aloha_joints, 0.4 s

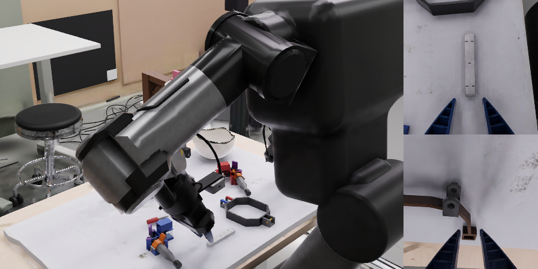R joints -56 -70 89 -111 132 -65 63, 280 -325 41, 7 -23 -97, 98 17 3, 25. L joints -22 57 -58 -112 -116 -45 -45, 214 100 32, 0 -53 -85, -100 1 0, 31. Camera -554 884 768, 65 -65 -40, -71 -70 0
[-0.391, 0.987, -1.007, -1.963, -2.022, -0.792, -0.793, 0.31, -0.970, -1.214, 1.557, -1.943, 2.298, -1.139, 1.104, 0.24]

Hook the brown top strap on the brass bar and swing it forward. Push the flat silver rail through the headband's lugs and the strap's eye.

[-0.392, 0.955, -1.018, -1.931, -2.037, -0.788, -0.790, 0.31, -0.959, -1.201, 1.563, -1.909, 2.303, -1.120, 1.093, 0.24]
